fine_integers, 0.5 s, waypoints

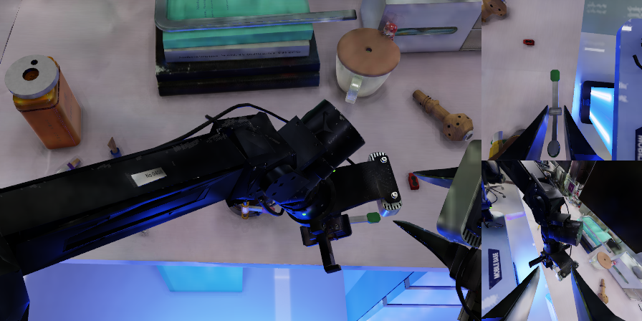R 179 -157 281, 52 70 -49, 85 -42 31, 47. L 240 -119 85, 6 -48 -87, -99 -13 0, 18. Camera 6 3 682, 48 1 -88, 0 -100 -1
17894,-15698,28065,-19913,-14987,-13998,4660,23951,-11912,8454,20665,-18221,5364,1791

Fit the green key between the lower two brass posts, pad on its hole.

19003,-15040,23454,-11139,-22326,-20114,2482,22955,-3303,18172,19434,-17818,5966,1115
